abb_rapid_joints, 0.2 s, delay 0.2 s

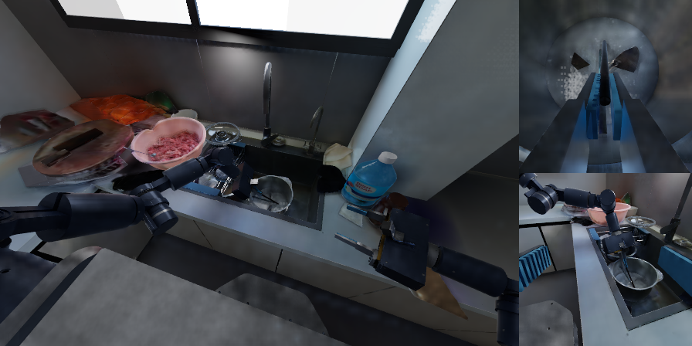R joints 145 -32 -2 126 42 0 -166, 407 -134 214, 28 93 -22, 96 -29 0, 92. L joints -123 -91 123 -53 -49 61 63, 608 175 -84, 12 -58 -80, -98 -19 -1, 8. Torso joints 503. Base. Head 17 50. Camera 149 24 661, 61 20 -77, 30 -95 -1
T_ROB_R: MoveAbsJ [144.9,-32.4,-1.5,126.4,41.6,0.5,-165.7], vmax, fine, tool0;
T_ROB_R: g_MoveTo 91.6;
T_ROB_L: MoveAbsJ [-122.9,-91.0,123.0,-52.8,-48.7,61.3,62.9], vmax, fine, tool0;
T_ROB_L: g_MoveTo 7.6;
Set_torso [502.6];
Set_base [0.0,0.0,0.0];
Set_head [17.2,50.3];

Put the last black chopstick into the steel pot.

T_ROB_R: g_MoveTo 91.5;
T_ROB_L: MoveAbsJ [-123.1,-91.3,122.9,-52.0,-48.8,61.0,63.2], vmax, fine, tool0;
T_ROB_L: g_MoveTo 0.0;
